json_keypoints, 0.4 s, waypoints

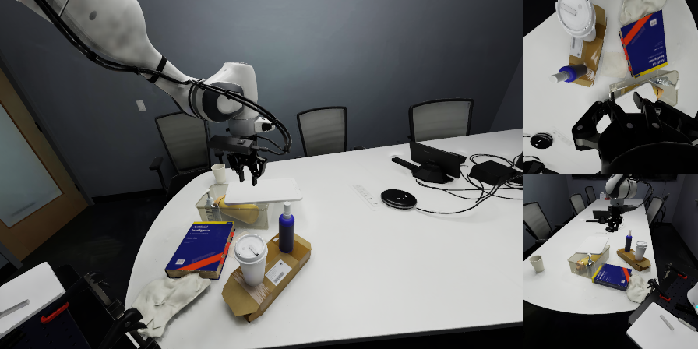R 643 -103 275, -1 8 -100, -7 99 8, 48. Camera 205 -480 590, 72 52 -46, 54 -84 -11
{"arm": {"points": [644.2, -112.7, 395.0, 645.6, -136.5, 272.5, 641.1, -68.8, 278.2]}}

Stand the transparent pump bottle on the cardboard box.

{"arm": {"points": [638.0, 57.0, 377.3, 639.0, 24.0, 256.9, 636.4, 92.3, 257.6]}}
